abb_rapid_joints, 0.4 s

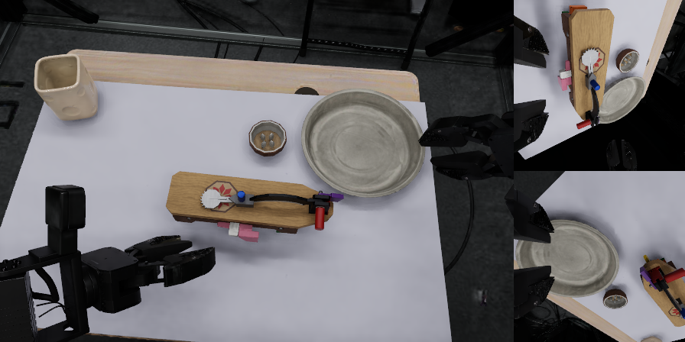R joints -50 -71 49 -95 10 -36 53, 482 -244 155, 29 54 -79, 48 63 61, 31. L joints -138 117 -153 -149 111 37 21, 294 121 154, 47 -66 -59, -31 -75 58, 43. Camera 155 21 759, 41 3 -91, 7 -100 0
T_ROB_R: MoveAbsJ [-49.6,-71.0,49.1,-95.4,9.6,-36.0,52.5], vmax, fine, tool0;
T_ROB_R: g_MoveTo 31.0;
T_ROB_L: MoveAbsJ [-138.0,116.9,-152.6,-148.7,111.2,37.0,21.3], vmax, fine, tool0;
T_ROB_L: g_MoveTo 43.0;

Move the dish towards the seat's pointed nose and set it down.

T_ROB_R: MoveAbsJ [-47.0,-69.0,50.4,-90.2,18.1,-40.5,44.9], vmax, fine, tool0;
T_ROB_L: g_MoveTo 43.5;
